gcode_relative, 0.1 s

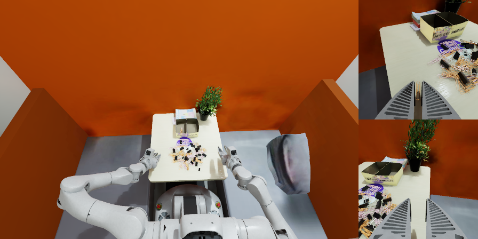R 534 -229 128, 84 11 -53, 14 -99 1, 35. L 542 216 37, 67 -29 -69, -39 -92 0, 15. Camera -81 60 1238, 62 0 -79, -2 -100 -1

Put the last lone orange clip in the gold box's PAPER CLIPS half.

T1 G91 G1 X0.0 Y0.0 Z0.0 A0.0 B0.0 C0.0 S36.5
T2 G91 G1 X2.9 Y-1.3 Z-2.9 A0.0 B0.0 C0.0 S16.6
